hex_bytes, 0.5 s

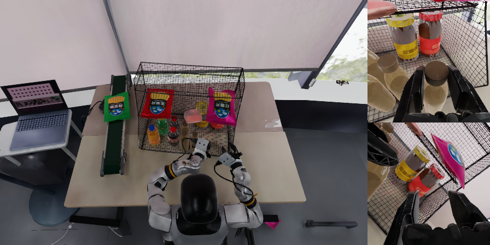R 190 927 483, -25 14 96, 66 -70 27, 37. L 100 953 518, 38 31 87, 92 -1 -40, 26. Camera 1129, -1 83 55, 100 1 0

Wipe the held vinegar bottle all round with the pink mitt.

7FC7FD8098008008008837C372A9CE8267FF806FFF
